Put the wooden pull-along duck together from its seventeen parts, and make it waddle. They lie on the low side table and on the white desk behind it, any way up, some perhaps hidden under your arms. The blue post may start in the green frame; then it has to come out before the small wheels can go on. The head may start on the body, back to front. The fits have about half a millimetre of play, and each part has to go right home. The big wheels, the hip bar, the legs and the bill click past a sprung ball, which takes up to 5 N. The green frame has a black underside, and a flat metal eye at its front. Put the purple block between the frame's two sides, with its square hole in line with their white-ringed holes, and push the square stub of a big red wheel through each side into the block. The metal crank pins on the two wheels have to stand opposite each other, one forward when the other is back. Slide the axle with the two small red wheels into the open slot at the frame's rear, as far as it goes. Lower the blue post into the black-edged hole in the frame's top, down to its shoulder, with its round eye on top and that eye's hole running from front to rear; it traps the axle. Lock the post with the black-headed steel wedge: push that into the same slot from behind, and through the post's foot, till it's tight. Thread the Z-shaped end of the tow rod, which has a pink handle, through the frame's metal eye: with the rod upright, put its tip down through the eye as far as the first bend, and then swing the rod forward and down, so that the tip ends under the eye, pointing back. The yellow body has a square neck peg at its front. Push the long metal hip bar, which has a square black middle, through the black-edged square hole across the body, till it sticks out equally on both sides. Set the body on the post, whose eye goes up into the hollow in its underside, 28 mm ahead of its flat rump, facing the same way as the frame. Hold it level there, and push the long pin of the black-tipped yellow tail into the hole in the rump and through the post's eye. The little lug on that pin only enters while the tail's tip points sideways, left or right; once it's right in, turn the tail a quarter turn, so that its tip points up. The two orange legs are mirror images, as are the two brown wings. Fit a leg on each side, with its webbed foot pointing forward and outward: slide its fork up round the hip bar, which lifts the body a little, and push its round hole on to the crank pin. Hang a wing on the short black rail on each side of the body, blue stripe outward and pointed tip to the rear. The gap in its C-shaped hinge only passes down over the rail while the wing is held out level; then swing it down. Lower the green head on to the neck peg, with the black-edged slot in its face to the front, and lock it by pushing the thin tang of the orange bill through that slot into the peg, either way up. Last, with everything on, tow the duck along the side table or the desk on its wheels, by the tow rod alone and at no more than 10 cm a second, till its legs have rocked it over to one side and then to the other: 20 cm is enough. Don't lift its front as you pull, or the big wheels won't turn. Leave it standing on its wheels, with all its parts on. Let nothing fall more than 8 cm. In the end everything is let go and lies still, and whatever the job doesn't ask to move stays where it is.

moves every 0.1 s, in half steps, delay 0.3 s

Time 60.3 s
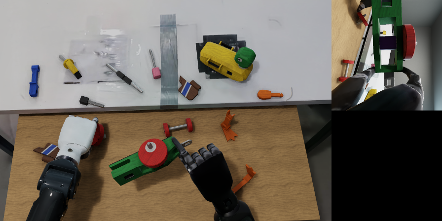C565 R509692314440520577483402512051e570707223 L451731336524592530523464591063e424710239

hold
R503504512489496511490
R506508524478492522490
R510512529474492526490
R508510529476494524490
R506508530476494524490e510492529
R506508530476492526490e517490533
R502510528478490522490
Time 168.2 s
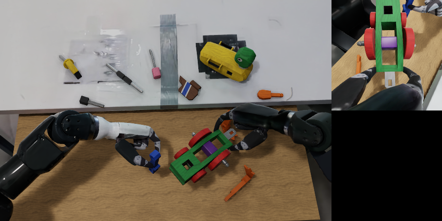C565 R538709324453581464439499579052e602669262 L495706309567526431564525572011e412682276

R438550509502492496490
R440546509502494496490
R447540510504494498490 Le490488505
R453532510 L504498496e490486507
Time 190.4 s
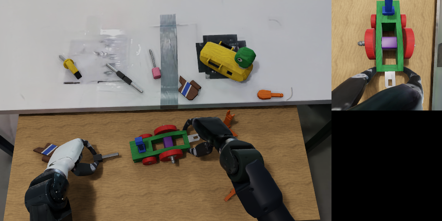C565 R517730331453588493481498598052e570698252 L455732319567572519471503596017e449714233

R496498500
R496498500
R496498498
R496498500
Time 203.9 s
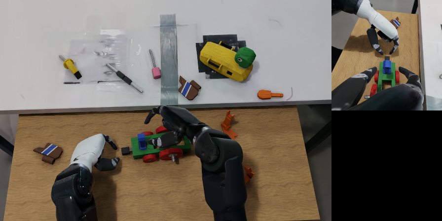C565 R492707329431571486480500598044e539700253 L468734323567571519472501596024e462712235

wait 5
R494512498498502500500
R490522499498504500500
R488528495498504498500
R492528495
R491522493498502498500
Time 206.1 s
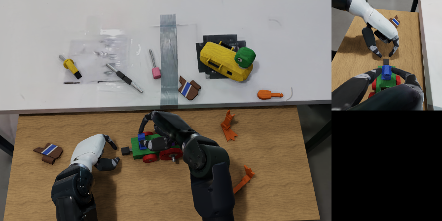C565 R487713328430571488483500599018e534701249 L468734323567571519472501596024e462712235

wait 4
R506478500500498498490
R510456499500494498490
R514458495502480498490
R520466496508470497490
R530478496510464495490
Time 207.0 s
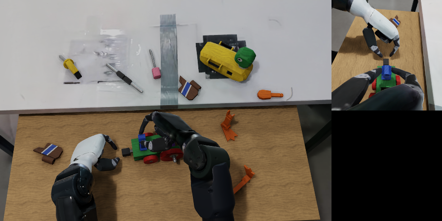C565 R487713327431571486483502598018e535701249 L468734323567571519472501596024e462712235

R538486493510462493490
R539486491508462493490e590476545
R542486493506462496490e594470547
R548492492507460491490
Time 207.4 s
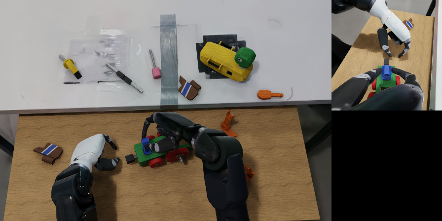C565 R491710324436571473463502593018e543699254 L468734323567571519472501596024e462712235

R549490490506460494490
R549486484502460498490e575458540
R549486482500462500490e577454536
R542494495504478496490
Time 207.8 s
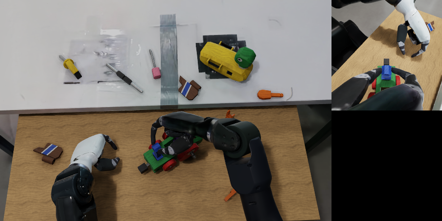C565 R498709320446572457440502580018e557695261 L468734323567571519472501596024e462712235

R538494497504486500490
R529490488502484504490e547476510
R527492486502484504490e551472510
R530496496504488502490
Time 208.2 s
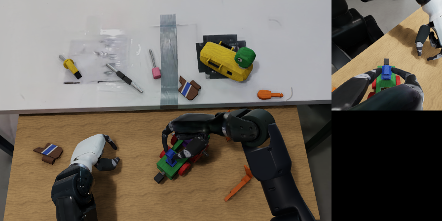C565 R506709316456572446425503566018e568689266 L468734323567571519472501596024e462712235

R524492498504492504490
R510496501502494504490
R500500500e527476512
R496504502e531474512
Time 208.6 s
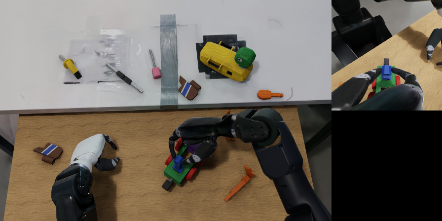C565 R511710312459570442419502559018e575686267 L468734323567571519472501596025e462712235

R502506504
R502502506
R496496504
R494492504e511486507
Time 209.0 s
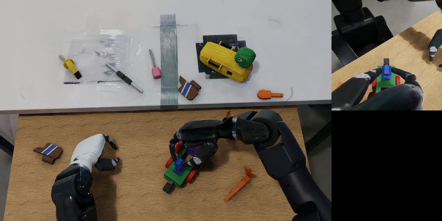C565 R511712311460570440418501557018e578683267 L468734323567571519472501596025e462712235

R496492504e511486507
R500492504
R498490504
R496490504
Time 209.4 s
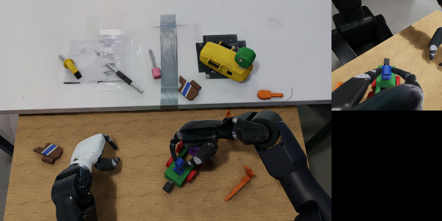C565 R511712311460570441418501557018e579683268 L468734323567571519472501596025e462712235

R498492504
R498494502
R498496502
hold
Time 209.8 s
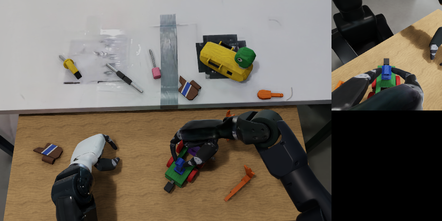C565 R511712312460570441418501557018e580682268 L468734323567571519472501596025e462712235

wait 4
R500504500504498500490
R500510500506496500490
R502516500508496499490
R500518500508496499490e521478510
R502514500e521476510
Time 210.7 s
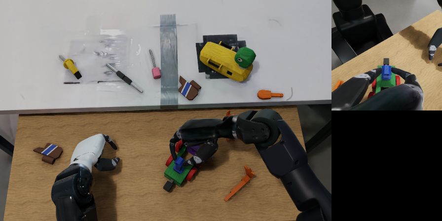C565 R511712312460571442417499556018e580681268 L468734323567571519472501596025e462712235

R510512497500496494490
R510510499
R506508500e496508496
R508508499e493514492
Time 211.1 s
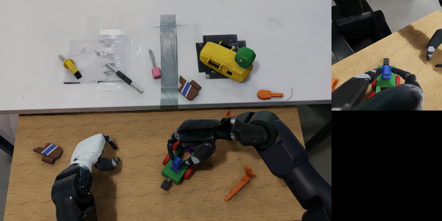C565 R510713312460573445416495554018e582678270 L468734323567571519472501596025e462712235

R506508498
R502506498
R502506498e494510494
R504504500e491514493
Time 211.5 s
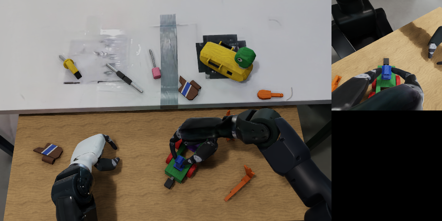C565 R511713313461574445416496554018e583677270 L468734323567571519472501596025e462712235

R502504498e491514493
hold
hold
Re496508496
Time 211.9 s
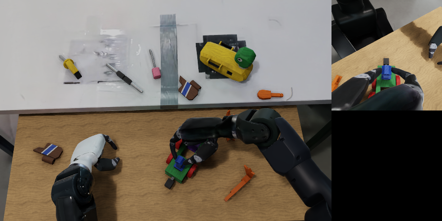C565 R511713313462574445416497554018e583677271 L468734323567571519472501596025e462712235

Re494510494
Re494510494
R498500496
R495502490
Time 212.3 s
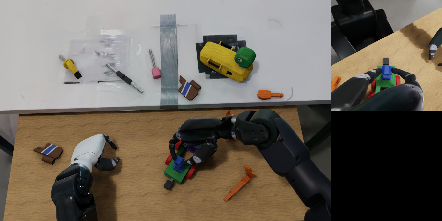C565 R511713312461573444416497554018e583677270 L468734323567571519472501596025e462712235

R495502492
R493502490
R493500488
R493500487
R491500485
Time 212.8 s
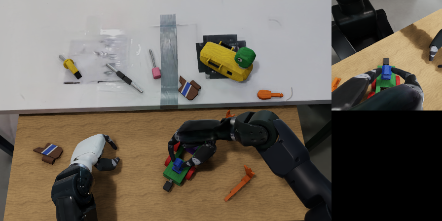C565 R510713311462574444415496553018e583677270 L468734323567571519472501596025e462712235

R495502490
R498502494
hold
hold
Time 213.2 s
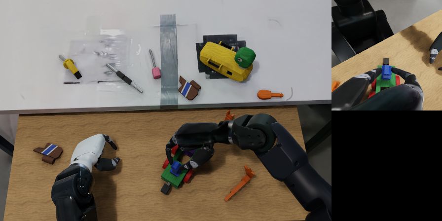C565 R509713309462574444415496553018e584678269 L468734323567571519472501596025e462712235

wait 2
R500502498500502498516
R500500500500502498516
R500500500500500500512
hold
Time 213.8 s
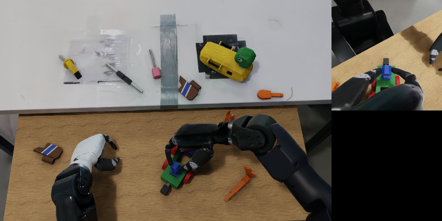C565 R508713309461574445416496554018e584679269 L468734323567571519472501596025e462712235

hold
hold
hold
R509482513
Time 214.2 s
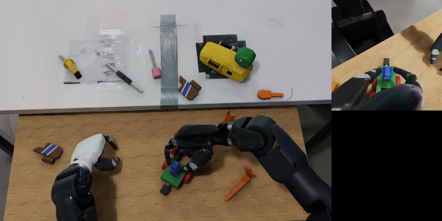C565 R508714309461574444416497554023e584678269 L468734323567571519472501596025e462712235

R516466525
R527464542510500493506
R532464554519500488506
R537472557527500484509
R539476559533500479508
R537476559533500479510
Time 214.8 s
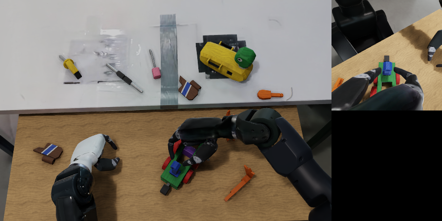C565 R511710313463576446416497554026e585675271 L468734323567571519472501596025e462712235

R535474560533500481508
R535476560533500481511
R537476557533500479508e521448518
R535476558533498479510e521444518
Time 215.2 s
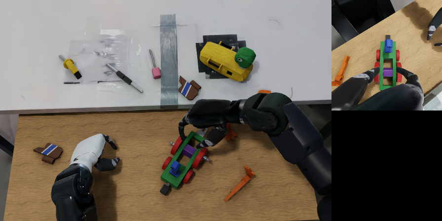C565 R519707324475589463416499554035e587668274 L468734323567571519472501596025e462712235

R539478559534498477508
R539476561535500479511
R539480557533502479508
R536480555531502480510e513452511
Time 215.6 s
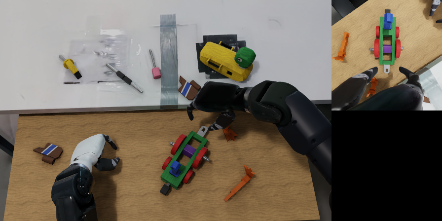C565 R526704335488598484415498553045e590661277 L468734323567571519472501596025e462712235

R534480556531500480508e513448513
R543478559532500475510
R539476559533502479508
R537480557533502481506
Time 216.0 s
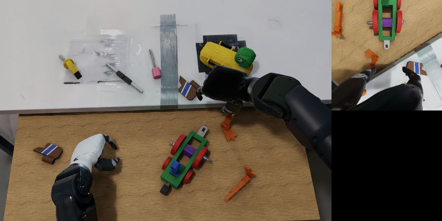C565 R533701346502600505416498553055e592655279 L468734323567571519472501596025e462712235

R536484555531500480500e503466510
R534486556531500480500e501464512
R539482559532500477500
R534482556529502482500
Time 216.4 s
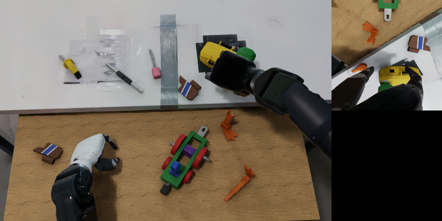C565 R540698357516595528415499553062e593650280 L468734323567571519472501596025e462712235

R527488544523502484500
R521490537519502486500
R506494520512500493500
R505494518510500495500e494486506
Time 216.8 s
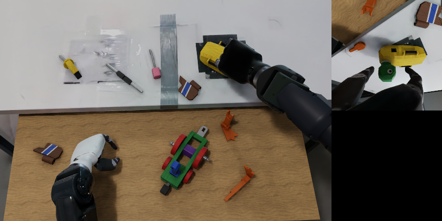C565 R548695368529584546416500554062e593646282 L468734323567571519472501596025e462712235

R508494519512498495500e496486506
R512492521512500493500
R511494517510500493500
R507496515508500495500
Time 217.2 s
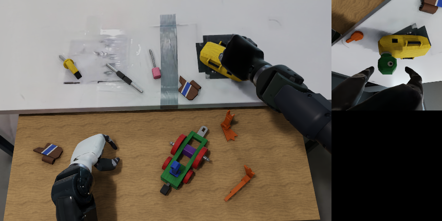C565 R551694372534578553416500554062e592646283 L468734323567571519472501596025e462712235

R503496514508500495500
R505494514508500495500
R503496512506500498500
R501496508
